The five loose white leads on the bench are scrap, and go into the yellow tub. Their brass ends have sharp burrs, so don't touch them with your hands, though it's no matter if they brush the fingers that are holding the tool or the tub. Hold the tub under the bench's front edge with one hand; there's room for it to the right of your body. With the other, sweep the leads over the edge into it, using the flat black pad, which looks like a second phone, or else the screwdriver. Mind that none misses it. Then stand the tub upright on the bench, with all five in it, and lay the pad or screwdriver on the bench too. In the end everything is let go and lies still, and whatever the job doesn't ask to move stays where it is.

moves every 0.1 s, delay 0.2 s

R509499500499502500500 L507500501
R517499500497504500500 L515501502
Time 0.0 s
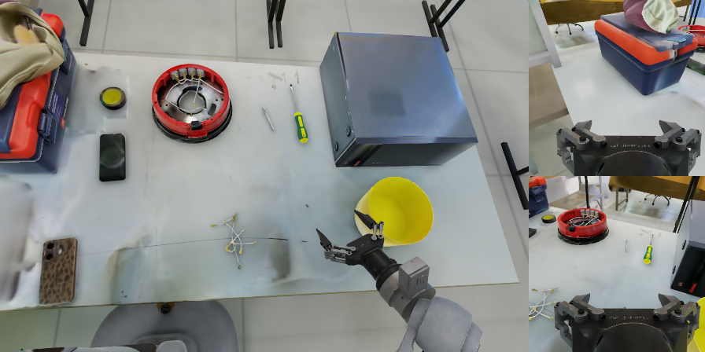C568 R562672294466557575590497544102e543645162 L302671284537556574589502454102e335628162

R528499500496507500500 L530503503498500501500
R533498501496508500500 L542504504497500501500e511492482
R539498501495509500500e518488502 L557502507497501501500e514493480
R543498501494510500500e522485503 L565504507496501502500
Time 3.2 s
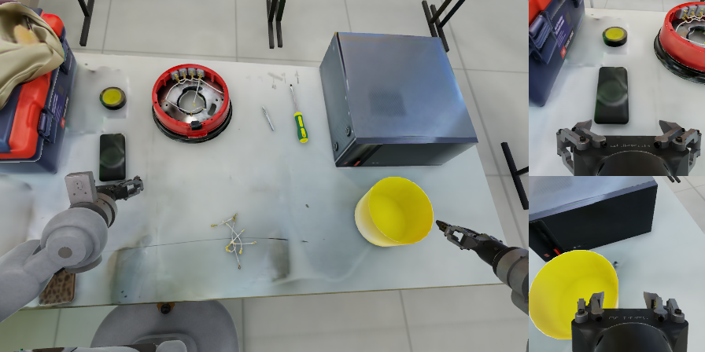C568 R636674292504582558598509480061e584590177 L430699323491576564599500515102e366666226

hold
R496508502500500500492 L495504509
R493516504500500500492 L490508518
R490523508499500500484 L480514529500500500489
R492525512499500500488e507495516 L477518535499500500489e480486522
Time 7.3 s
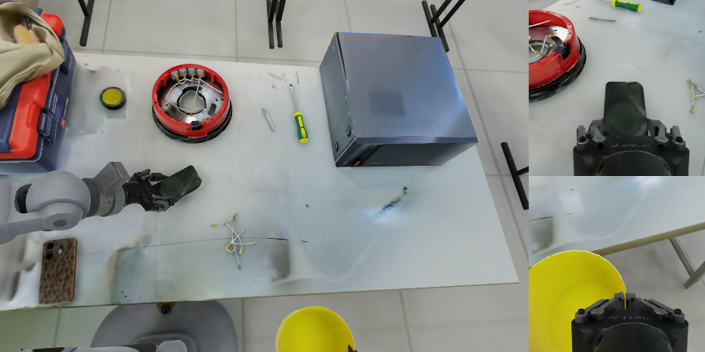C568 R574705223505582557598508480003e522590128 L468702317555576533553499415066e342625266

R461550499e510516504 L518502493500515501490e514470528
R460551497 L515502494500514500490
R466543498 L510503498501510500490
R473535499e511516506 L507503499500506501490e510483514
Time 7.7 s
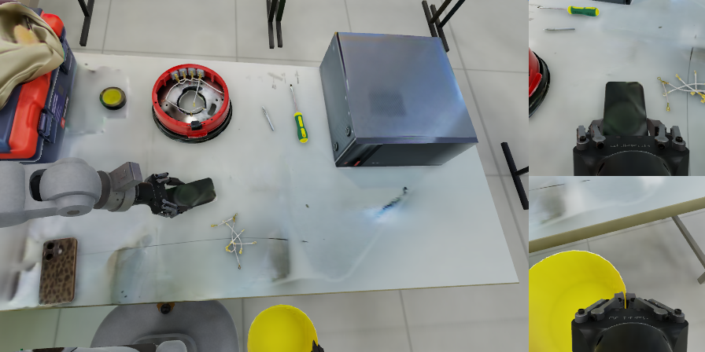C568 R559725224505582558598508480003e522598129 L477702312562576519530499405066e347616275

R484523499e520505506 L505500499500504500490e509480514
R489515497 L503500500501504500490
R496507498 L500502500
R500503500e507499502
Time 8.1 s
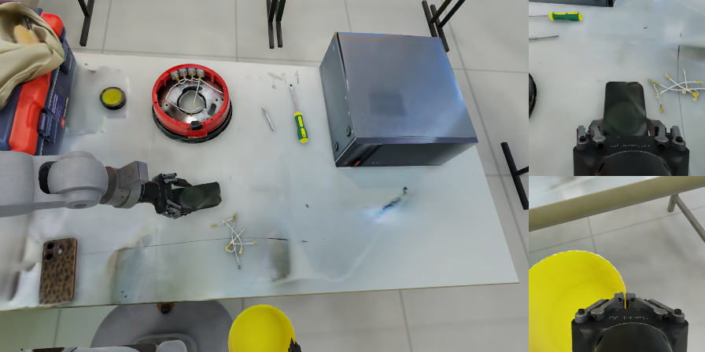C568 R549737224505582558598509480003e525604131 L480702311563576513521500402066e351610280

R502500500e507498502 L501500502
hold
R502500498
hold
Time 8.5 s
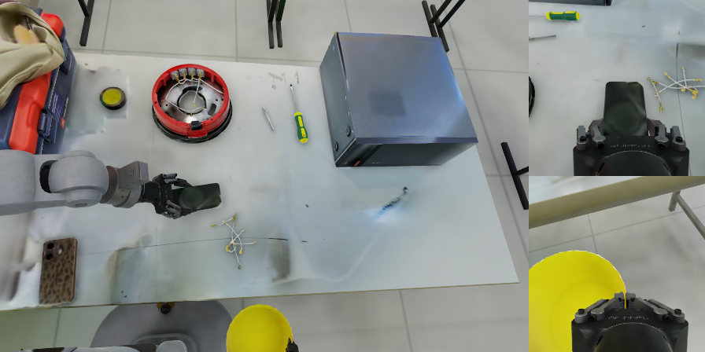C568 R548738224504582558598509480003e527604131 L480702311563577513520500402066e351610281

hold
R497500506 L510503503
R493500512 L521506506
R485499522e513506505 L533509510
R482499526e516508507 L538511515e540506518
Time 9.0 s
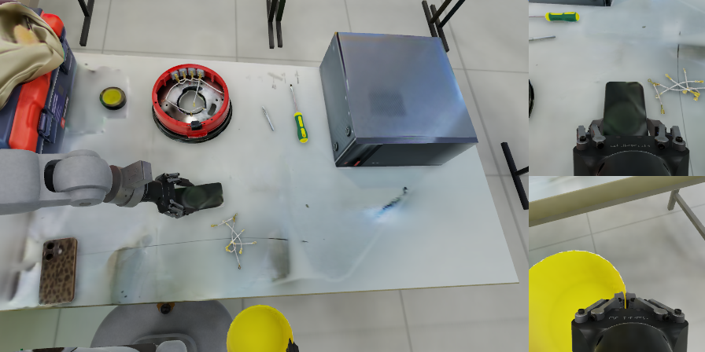C568 R548739224505582557598508479003e527605131 L483703312563576512519500402066e355610282

R478499528 L536514514e539504516
R479499528 L529516512
R480498528 L516517506
R481498527e508514508 L508515500
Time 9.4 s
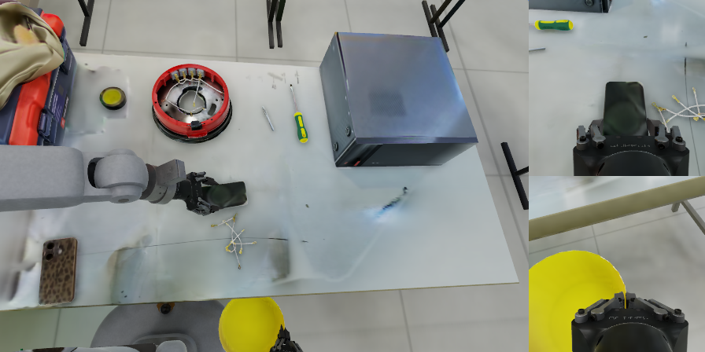C568 R542739233505582557598508479003e531608134 L498707315564576512519500402066e368613287

R484498522e511510508 L503511488
R487498517 L503507477
R493499509 L503507465498502501490e500501499
R497499504 L503506460498503501490e500500500
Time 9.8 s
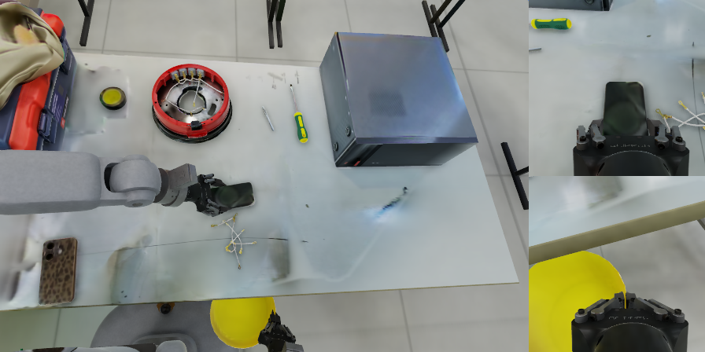C568 R536739242505582557598508479003e533613136 L503711314564576514520501402066e374616288

L503506460
Re509498503 L505506458
Re511498503 L505506458498502501490
L505506458498503501490
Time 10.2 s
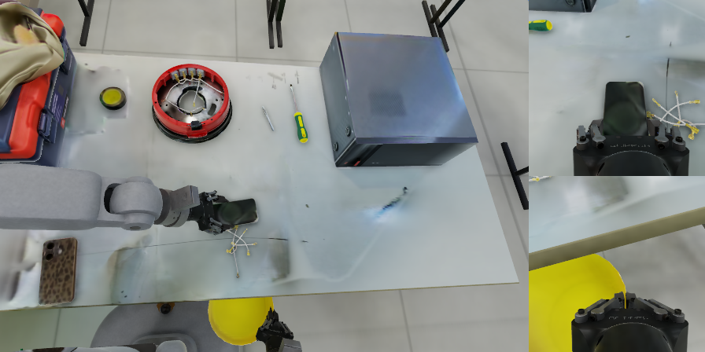C568 R535739244505582557597509479003e533614136 L505711302564575513519501402066e374618287

L504506459498503501490e507503501
L504506459498503502490e508502501
L502506460499504502490
L502506459499504501490
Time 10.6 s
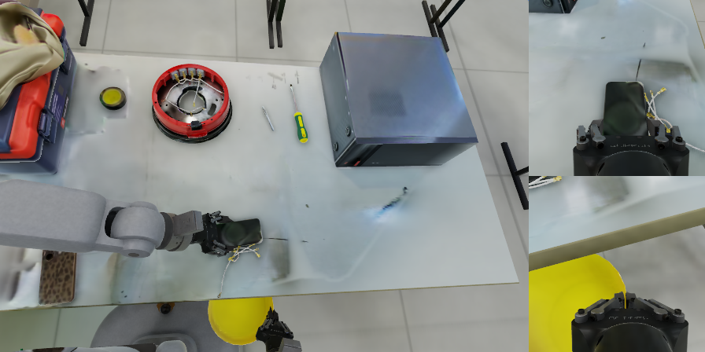C568 R535739244505582557598509480003e535614137 L508711288565575511516501401066e375620286

L501506459499504501490
L500506458498505502490
L499506463498505502490e508501501
Re506499502 L499506469499504502490e508500502
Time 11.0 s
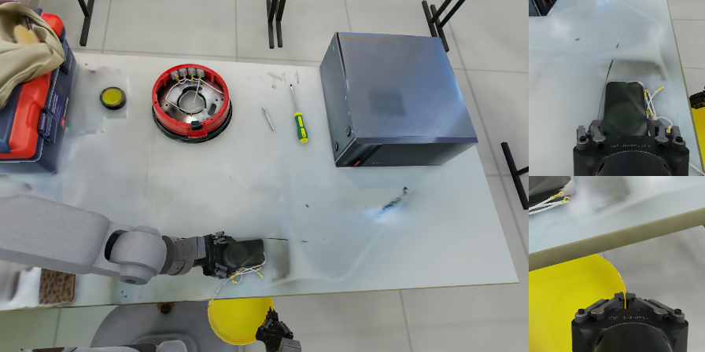C568 R535738244505582557598509480003e536614137 L510711275565575508512501401066e377622286

L500500500500500500490
L500500500
L497501508
hold
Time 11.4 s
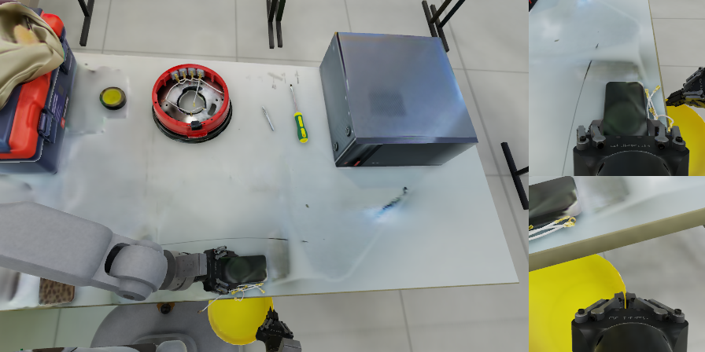C568 R535738244505582558598509480003e537614137 L511711268565575505508500400066e380623286

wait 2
R493500500 L499502496500501501490
R485500500 L498504493500501502490
R487500500 L498504489
R495500501 L498505485499502502490e507497503
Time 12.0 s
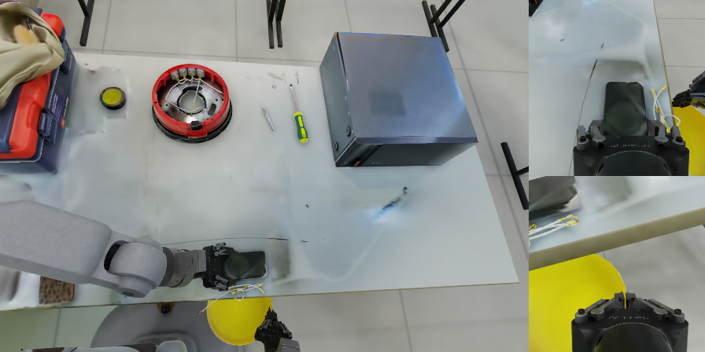C568 R533739243505582557598508480003e537614137 L511711269565575506509501400066e379622286

L498505482499503502490e508495504
L498505484
L497505483
L497505481499502501490
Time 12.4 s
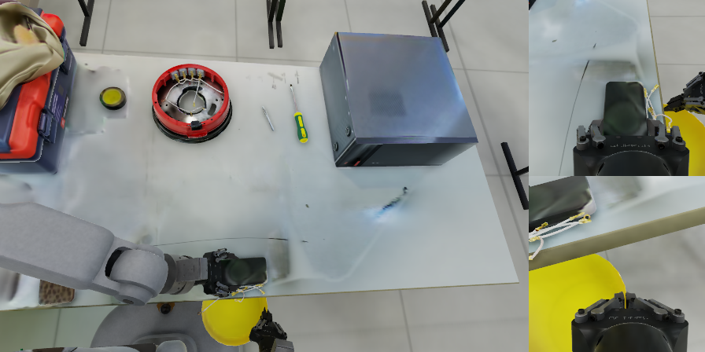C568 R531739243504582557598509480003e535614137 L511711265565576506507501400066e381622287

L497505481499503501490
Re506499502 L498505483499503502490
Re506499502 L498504483499502502490
L497502483
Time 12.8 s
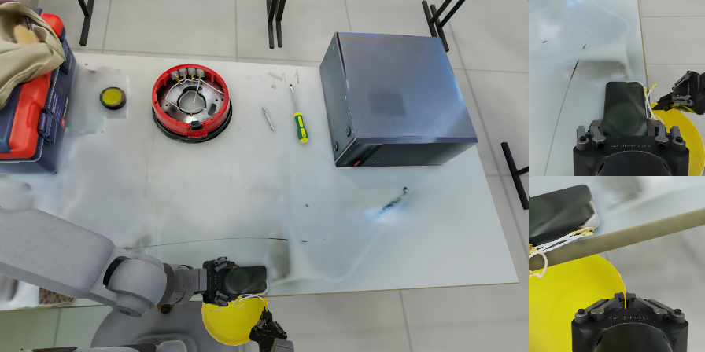C568 R531738244505582558598509480003e536614137 L511711260565576504505501400066e382623287

L497496486e504495503
L498490490e504490505
L501491496
L502496498
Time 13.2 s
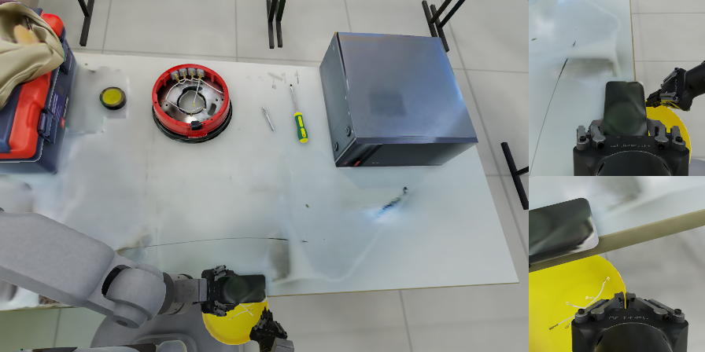C568 R531738244505582558598509480003e537614138 L510711255564577503504500400066e384623287

L501498499
hold
hold
hold
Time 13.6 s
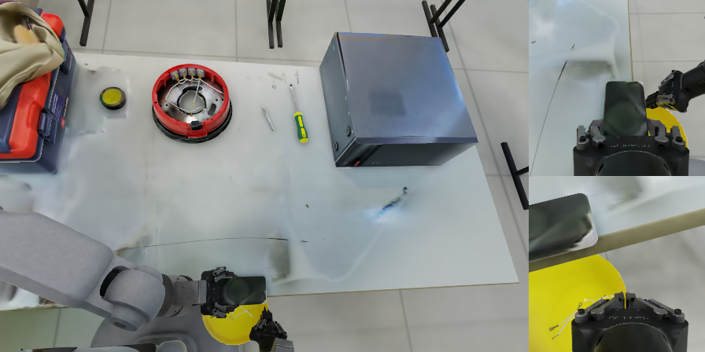C568 R531739244505582558598509480003e537613137 L510709254564577503504500400066e384621288

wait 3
R506500490 L496500504
R511500479 L492499508500498500490
R519501465 L485499515500495500490
R524501459 L482498518500494500490
R531492458 L479498522500493500490
R534483462 L478497522500493500490
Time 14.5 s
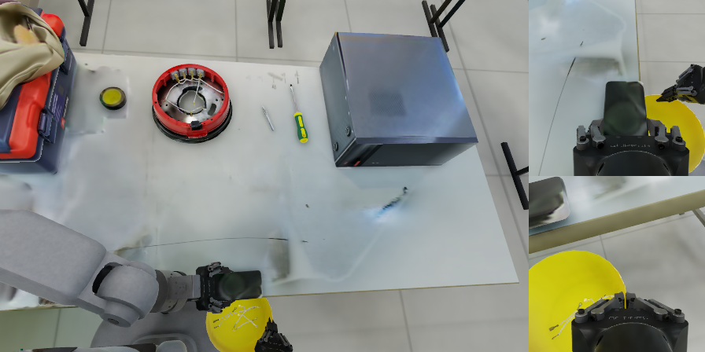C568 R535738235504581558597510480003e538606136 L506708258564577505508500400066e380620287

R537464479 L477497522500493500490e478487499
R538450493e498451495 L477497522500493499490e479486499
R537440504e490451495 L476499522500493500490
R537440504 L475500521500493500490
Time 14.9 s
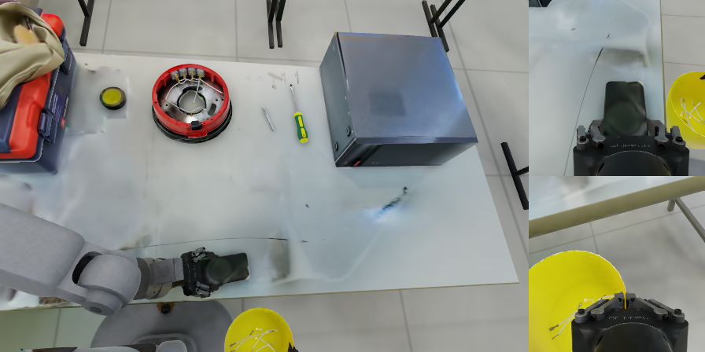C568 R548728222504582557597509479003e539590134 L498707268563577512518500402066e371616287

R538440504 L479500520500494500490
R537441503e474467495 L480504518500495500490
R537441503e465478491 L486507512500497500490
R540440505 L489511509
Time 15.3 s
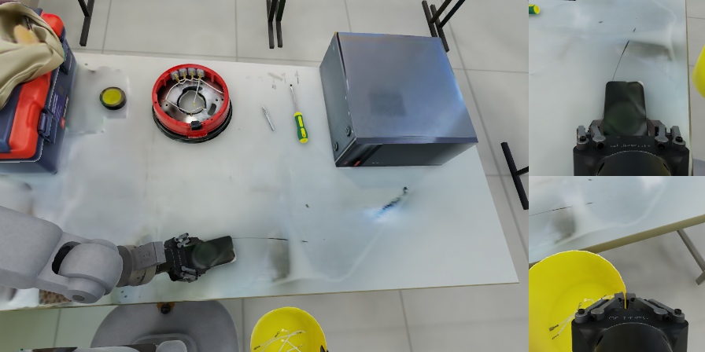C568 R563705222503582557597510480003e536571134 L489707277562577518527500404066e362613285

R535451524 L493511507
R529462541e506518498 L493511507
R514480560e518546497 L495507504
R508492571 L497504502
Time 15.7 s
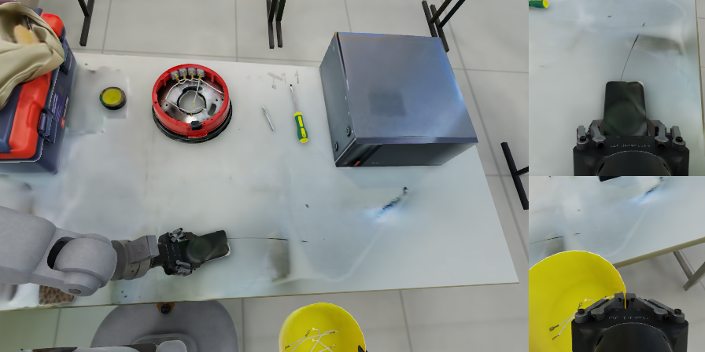C568 R577685227505583556597509478003e531566133 L486710280562577519529501404066e360613284

R501499575 L498503501
R501500573e553542527 L498502501e503496503
R501500573 L498502500e503496503
R503500572
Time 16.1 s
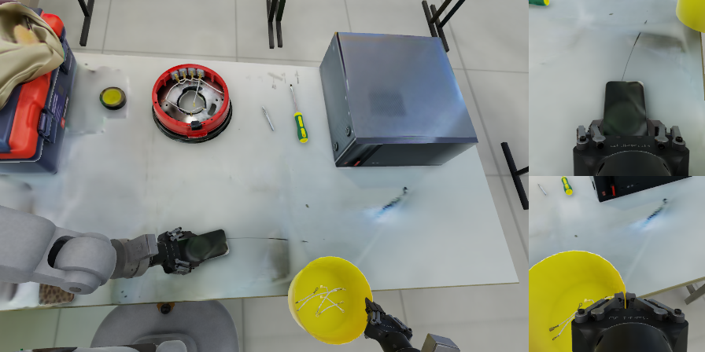C568 R582683253505582556597509478003e545583137 L485711280561577519529500404066e359613284

R502506562e550517546
R501511552e545504546
R501518529
R500519516
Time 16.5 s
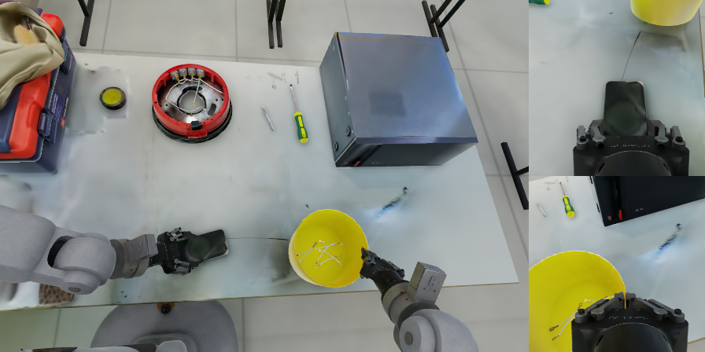C568 R583684280505581558597509479003e565594151 L485711280561577519529501404066e360612284

R501512505e511492513
R500503502e507489507
R501501499
R501501499
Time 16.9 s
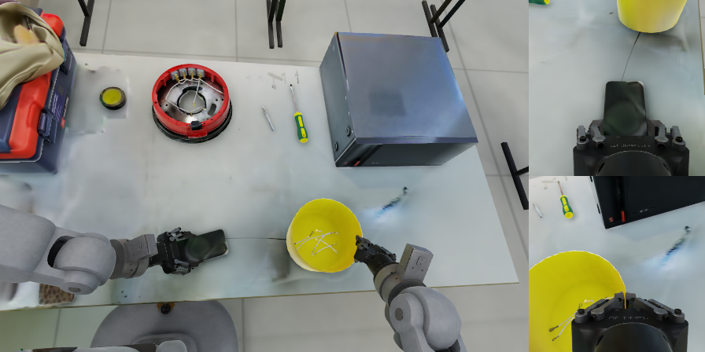C568 R583690286504581558598509480003e573594160 L485711280561577519529501404066e360612284

R501501499
R501501498
R501501498
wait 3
R501501499500500500517 L500500500500499500515
R501501499500500500517 L500500500500499500515
R500500500500501500514 L501500499500500500514
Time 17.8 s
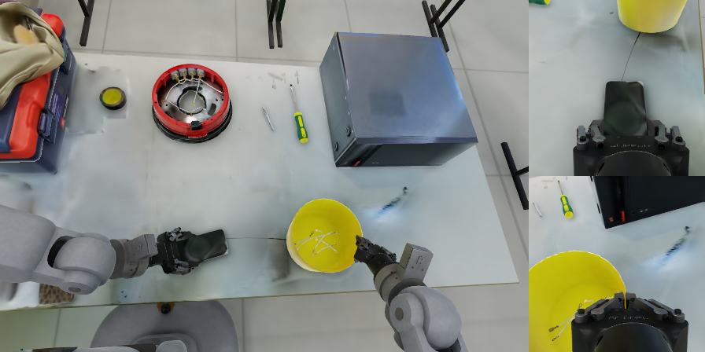C568 R583690286505582558598509480004e574593161 L485711281561577519529501404066e360612284

R498498502 L501500499500500500505
R497498503
R499498502
R499499502
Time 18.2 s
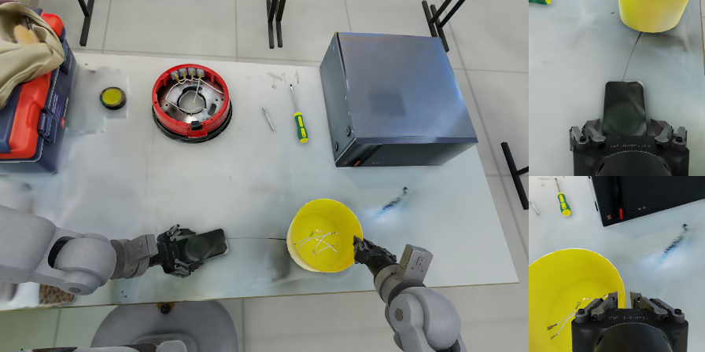C568 R584690285505582557597508479019e574593161 L485711281561577520530501404080e360612284

R499490495 L496491498500500500511
R499481488 L492481497500500500511
R500466477500500500518e482473476 L484468495500500500515
R499456471500500500518e474466470 L479461491500500499510
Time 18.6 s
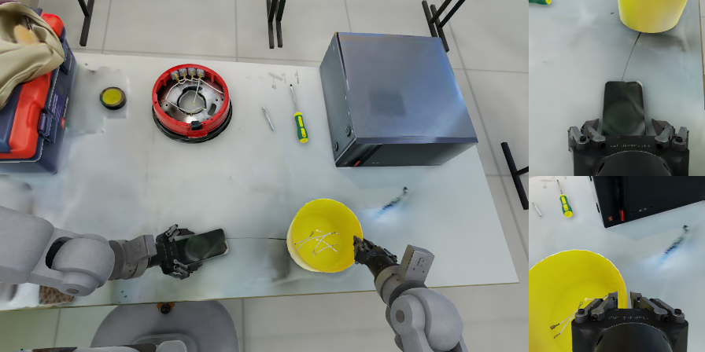C568 R583688284505582557597509479019e572591158 L484709280561577520530501405085e358610284

R500454470500500499540 L477461489500501499509
R499455473500500499534 L477464488500501500505
R500466480500500499535 L484473491
R501476487500500499520 L490480493
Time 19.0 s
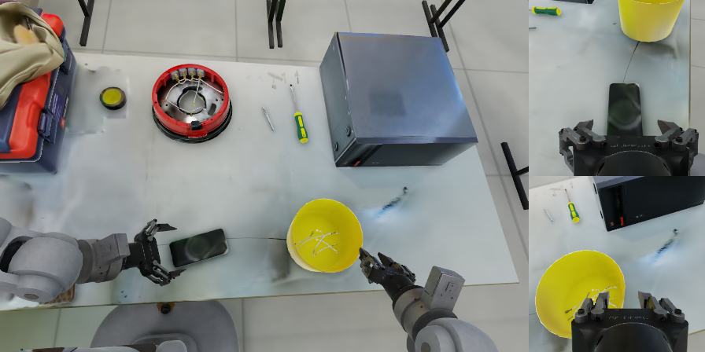C568 R582671273504582557597510479053e562582148 L475695278561577520530501405099e348601281

R501489493500500499510 L494490497
R501496498e498492499 L498496499
Re500493501
hold
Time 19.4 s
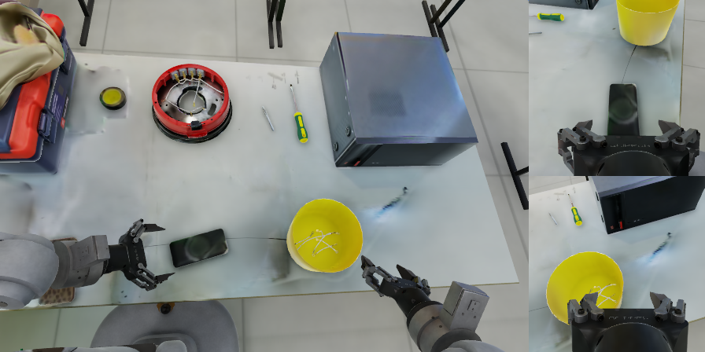C568 R582663269505582558597509479080e555578143 L471689276561577520529501404100e342596278

hold
hold
hold
hold
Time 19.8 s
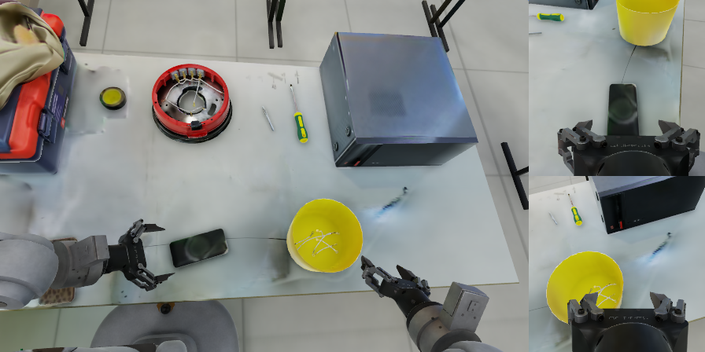C568 R582663268505582558597509479080e555576143 L471689276561577520529501404100e342596278

hold
hold
hold
hold
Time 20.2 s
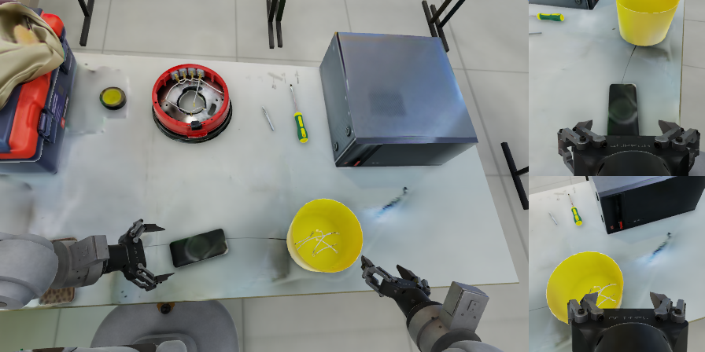C568 R582663269505582558598508479080e555576143 L471689276561577520529501404100e342596278

hold
hold
hold
hold
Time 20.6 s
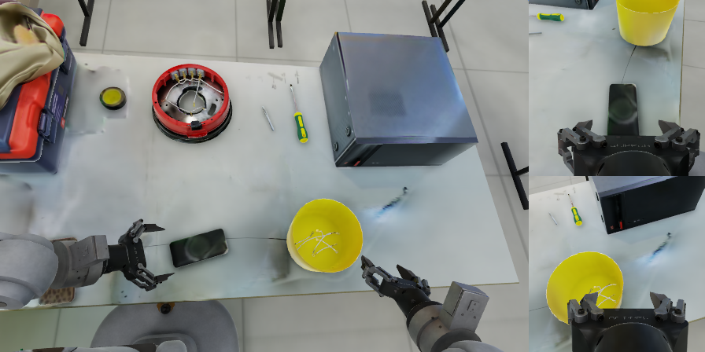C568 R582663269505582558598508480080e555576143 L471689276561577520529501404100e342596278

done
